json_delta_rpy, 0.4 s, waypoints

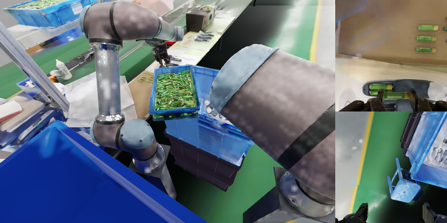R 373 -361 405, 45 2 -89, -1 100 2, 87. L 683 433 67, 0 0 -100, 24 97 0, 44. Camera -269 31 670, 62 30 -73, 29 -95 -14

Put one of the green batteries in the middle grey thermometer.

{"left": {"position": {"x": 35.6, "y": -32.6, "z": -1.7}, "rotation": {"roll": 0.0, "pitch": 0.1, "yaw": 0.7}, "grip": 0.05}}
